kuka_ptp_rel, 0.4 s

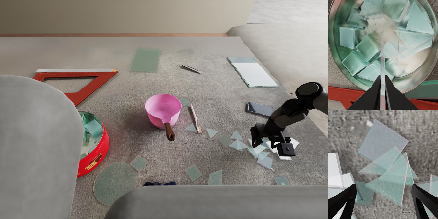R joints -24 59 -28 -90 -72 -76 -45, 409 -341 39, -10 -1 -99, 4 100 -1, 71. L joints -31 90 -38 -75 -21 -64 -34, 388 477 179, 19 -34 -92, -78 52 -35, 4. Torso joints 667. Base. Camera 62 59 603, 70 -1 -72, -1 -100 0

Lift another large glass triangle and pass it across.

R: PTP_REL {A1 0.26, A2 -1.22, A3 0.96, A4 0.82, A5 -3.15, A6 0.00, A7 1.62}
R: GRIP(72.4)
L: GRIP(0.0)
